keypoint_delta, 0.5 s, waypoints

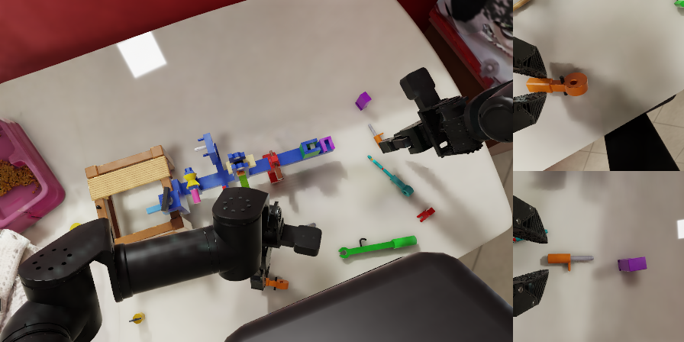R 327 876 295, -15 96 22, 88 3 47, 33. L 14 908 -30, 9 87 -49, -22 -46 -86, 18. Camera 942, 0 97 24, 100 0 0

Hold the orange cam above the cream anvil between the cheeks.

R503510499504500505497500499 L502509499504508515496492484
